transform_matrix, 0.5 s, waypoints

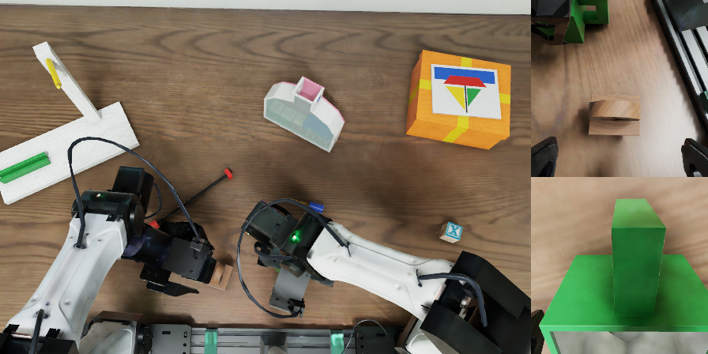R 154 -44 35, 6 -3 -100, 28 96 -1, 96. L 129 133 97, -20 -61 -77, -96 29 1, 75. Camera 27 30 892, 33 -1 -95, 1 -100 2
right matrix: -0.958 0.278 0.061 0.154 0.277 0.960 -0.031 -0.044 -0.067 -0.013 -0.998 0.035; gripper: 0.096
left matrix: -0.215 -0.956 -0.198 0.129 -0.736 0.292 -0.610 0.133 0.642 0.014 -0.767 0.097; gripper: 0.075

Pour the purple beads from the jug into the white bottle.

right matrix: -0.955 0.288 0.070 0.157 0.286 0.958 -0.032 -0.044 -0.076 -0.011 -0.997 0.036; gripper: 0.054
left matrix: -0.213 -0.957 -0.197 0.129 -0.737 0.290 -0.610 0.133 0.641 0.015 -0.767 0.097; gripper: 0.076
